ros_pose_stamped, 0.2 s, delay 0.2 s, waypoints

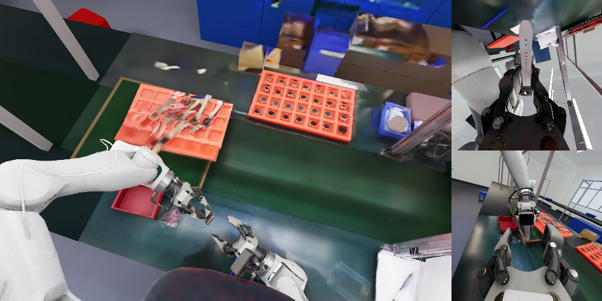R 302 52 240, 34 92 18, 88 -38 29, 63. L 340 115 204, -24 -88 -41, 88 -37 30, 16. Camera 196 6 1010, 41 12 -90, 29 -96 0
right_pose: {position: {x: 0.3021, y: 0.0525, z: 0.2399}, orientation: {x: -0.463, y: -0.439, z: -0.690, w: 0.340}}
right_gripper: {position: 0.0631}
left_pose: {position: {x: 0.3398, y: 0.1153, z: 0.2038}, orientation: {x: 0.741, y: 0.395, z: -0.370, w: 0.397}}
left_gripper: {position: 0.0163}

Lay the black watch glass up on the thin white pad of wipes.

right_pose: {position: {x: 0.3064, y: 0.0663, z: 0.2401}, orientation: {x: -0.463, y: -0.440, z: -0.690, w: 0.340}}
right_gripper: {position: 0.0577}
left_pose: {position: {x: 0.3398, y: 0.1153, z: 0.2041}, orientation: {x: 0.741, y: 0.395, z: -0.370, w: 0.397}}
left_gripper: {position: 0.0000}
